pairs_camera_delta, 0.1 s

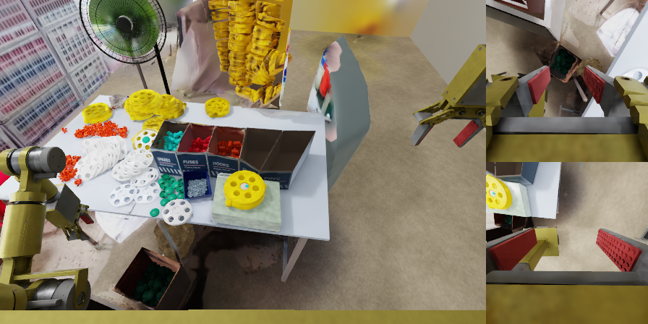R 422 -41 509, -2 66 75, 100 4 -2, 83. L -535 231 791, -2 67 75, -19 -74 65, 51. Base. Camera 831, 1 -66 -75

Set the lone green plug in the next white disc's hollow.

L: position x=+50 y=-24 z=+21 rotation rx=+0.3 ry=+0.3 rz=-0.6 grip=+1 | base forward=+0 left=+0 turn_left=+0.0
